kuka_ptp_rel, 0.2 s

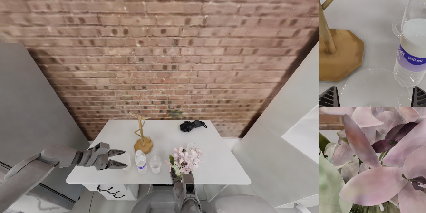R joints -98 -31 -39 -130 8 -3 -50, 312 -97 104, 89 -2 -45, -2 -100 0, 97. L joints 89 48 -25 -117 -13 19 -64, 361 256 115, 33 -63 -70, -89 -46 0, 87. Base. Camera 51 26 721, 84 -1 -54, -1 -100 0

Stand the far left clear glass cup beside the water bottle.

R: GRIP(55.6)
L: PTP_REL {A1 2.28, A2 0.08, A3 -0.41, A4 -0.70, A5 0.15, A6 -2.32, A7 -0.85}
L: GRIP(46.8)
